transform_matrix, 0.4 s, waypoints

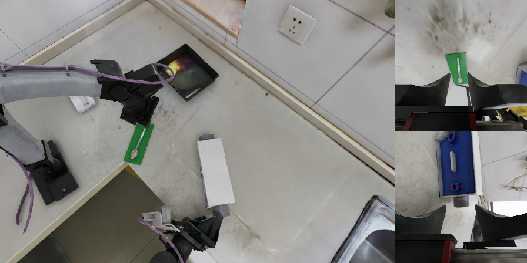R 313 -132 78, 88 36 -30, 41 -29 87, 79. L 321 246 64, 15 9 -98, 54 -84 1, 46. Camera 284 -114 725, 24 30 -92, 79 -61 0
right matrix: -0.225 0.408 0.885 0.313 0.887 -0.291 0.360 -0.132 0.404 0.865 -0.296 0.078; gripper: 0.079
left matrix: 0.827 0.542 0.151 0.321 0.534 -0.840 0.091 0.246 0.177 0.005 -0.984 0.064; gripper: 0.046

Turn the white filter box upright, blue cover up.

right matrix: -0.185 0.356 0.916 0.307 0.929 -0.240 0.282 -0.146 0.320 0.903 -0.287 0.073; gripper: 0.080
left matrix: 0.825 0.545 0.146 0.320 0.538 -0.838 0.091 0.247 0.172 0.004 -0.985 0.064; gripper: 0.045
